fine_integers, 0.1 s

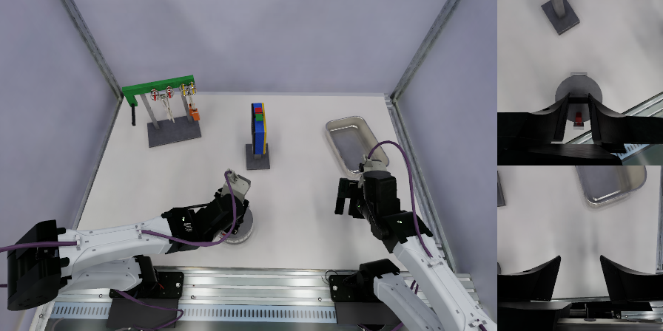R 223 -283 104, 71 -4 -71, -6 -100 0, 84. L 187 64 103, 67 -37 -64, -49 -87 -1, 36. Camera -110 12 854, 52 2 -85, 2 -100 -1
22311,-28348,10369,28823,-887,11957,8380,18739,6361,10316,25876,-6731,12087,3591

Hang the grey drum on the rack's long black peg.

22334,-28342,10388,28821,-896,11966,8377,18502,6868,10886,26151,-6892,11876,0
